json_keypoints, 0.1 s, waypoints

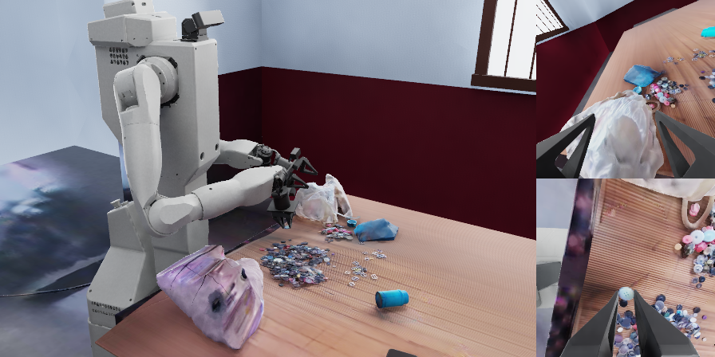R 416 46 45, 10 27 -96, 100 0 10, 24. L 447 244 160, 94 -1 -35, -13 -94 -31, 89. Camera 966 -1655 880, -32 88 -34, 94 34 0
{"right": {"points": [404.8, 13.7, 160.2, 394.5, 46.2, 43.0, 438.1, 46.2, 47.4]}, "left": {"points": [334.5, 246.2, 201.2, 439.9, 193.0, 142.7, 454.2, 295.7, 176.9]}}

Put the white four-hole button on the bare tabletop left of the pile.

{"right": {"points": [385.6, 24.6, 126.3, 380.3, 59.4, 10.1, 416.2, 49.8, 11.5]}}
